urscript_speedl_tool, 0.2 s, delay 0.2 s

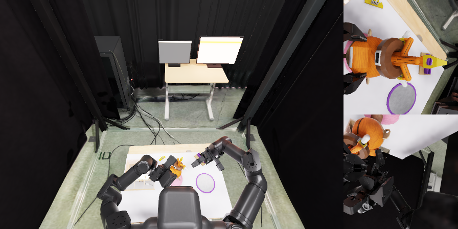R 171 971 439, -85 21 -48, -7 -95 -30, 0. L 23 1055 424, 44 81 38, 66 0 -75, 56. Camera 1211, 2 73 68, 100 -2 0

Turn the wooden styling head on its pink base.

speedl(in_tool([0.000, 0.000, 0.000, 0.00, 0.00, 0.00]), a=5) # right
rq_move(255) # right
speedl(in_tool([0.004, 0.013, 0.003, 0.38, 0.03, -0.53]), a=5) # left
rq_move(152) # left
